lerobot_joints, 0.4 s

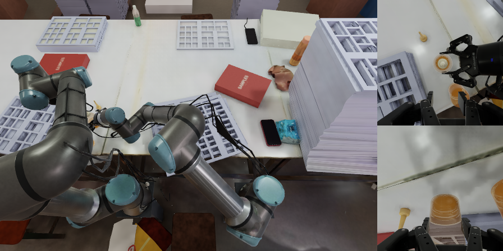R joints 144 -36 75 -178 -81 -8, 401 558 62, 31 69 -65, -91 41 0, 59. L joints 115 -94 111 -108 -90 236, 351 592 204, 0 0 -100, -51 -86 0, 48. Camera -171 19 984, 51 1 -86, 1 -100 -1
{"right_j1.pos": 143.8, "right_j2.pos": -35.8, "right_j3.pos": 75.1, "right_j4.pos": -178.5, "right_j5.pos": -81.0, "right_j6.pos": -8.0, "right_grip.pos": 68, "left_j1.pos": 115.4, "left_j2.pos": -93.5, "left_j3.pos": 110.8, "left_j4.pos": -107.6, "left_j5.pos": -90.0, "left_j6.pos": 235.7, "left_grip.pos": 54}

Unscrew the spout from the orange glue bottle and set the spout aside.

{"right_j1.pos": 143.7, "right_j2.pos": -35.2, "right_j3.pos": 75.0, "right_j4.pos": -179.1, "right_j5.pos": -81.0, "right_j6.pos": -8.0, "right_grip.pos": 23, "left_j1.pos": 115.4, "left_j2.pos": -93.5, "left_j3.pos": 110.8, "left_j4.pos": -107.6, "left_j5.pos": -90.0, "left_j6.pos": 235.7, "left_grip.pos": 55}
